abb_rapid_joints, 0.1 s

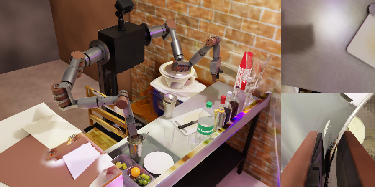R joints -17 32 23 -93 80 86 -10, 631 -402 170, 17 12 -98, 81 -58 8, 7. L joints -141 -105 78 -102 21 135 -14, 655 379 235, 22 -9 -97, 29 -94 15, 72. Torso joints 581. Base. Camera 1512 -1208 1283, -59 57 -56, 70 72 0
T_ROB_R: MoveAbsJ [-17.2,31.9,23.0,-93.3,80.3,85.6,-10.0], vmax, fine, tool0;
T_ROB_R: g_MoveTo 7.2;
T_ROB_L: MoveAbsJ [-140.9,-104.7,77.7,-101.5,21.5,134.9,-14.2], vmax, fine, tool0;
T_ROB_L: g_MoveTo 72.0;
Set_torso [580.7];
Set_base [0.0,0.0,0.0];

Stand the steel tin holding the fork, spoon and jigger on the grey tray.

T_ROB_R: MoveAbsJ [-17.9,31.9,22.8,-93.1,80.0,84.9,-10.1], vmax, fine, tool0;
T_ROB_R: g_MoveTo 0.0;
